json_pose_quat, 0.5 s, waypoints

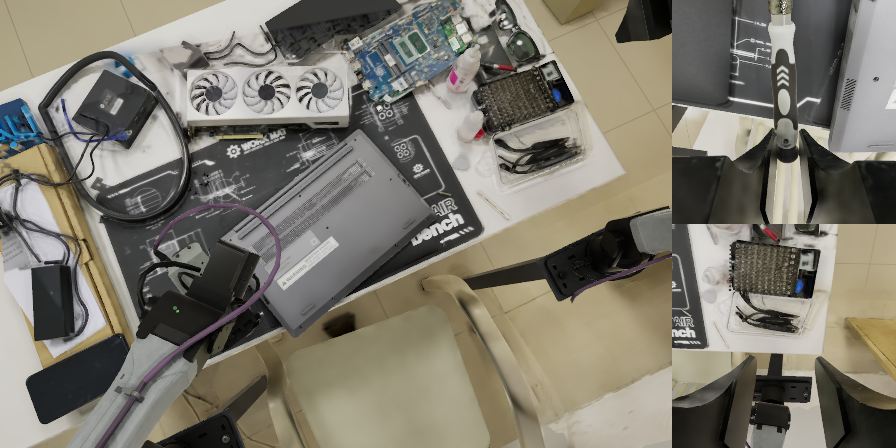R 270 -433 292, 43 2 -90, 1 -100 -2, 48. L 156 213 54, 14 3 -99, 22 -98 0, 17. Camera 106 67 812, 17 -8 -98, -42 -91 0
{"right": {"position": [0.270, -0.433, 0.292], "rotation": [0.012, -0.975, -0.004, -0.220], "gripper": 0.048}, "left": {"position": [0.156, 0.213, 0.054], "rotation": [0.008, -0.991, -0.111, -0.073], "gripper": 0.017}}

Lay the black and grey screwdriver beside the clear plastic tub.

{"right": {"position": [0.262, -0.367, 0.278], "rotation": [0.101, -0.965, 0.007, -0.242], "gripper": 0.047}, "left": {"position": [0.158, 0.149, 0.109], "rotation": [-0.120, -0.987, -0.087, -0.066], "gripper": 0.000}}
